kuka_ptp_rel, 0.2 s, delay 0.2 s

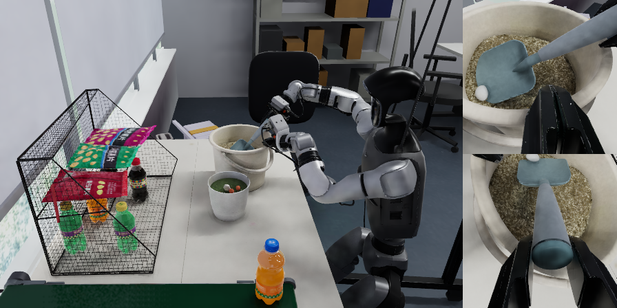R joints -58 -92 41 23 42 -1 64, 339 -284 201, 59 44 -67, 80 -40 45, 24. L joints -76 -3 -35 13 -60 52 33, 334 -191 185, 63 -68 -38, -73 -69 2, 0. Camera 307 948 746, 11 -88 -47, -99 -12 0

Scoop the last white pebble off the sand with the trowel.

R: PTP_REL {A1 7.02, A2 -2.45, A3 -0.98, A4 -0.06, A5 8.52, A6 -2.81, A7 -3.07}
R: GRIP(0.0)
L: PTP_REL {A1 0.03, A2 -0.06, A3 0.03, A4 0.05, A5 0.03, A6 -0.08, A7 0.09}
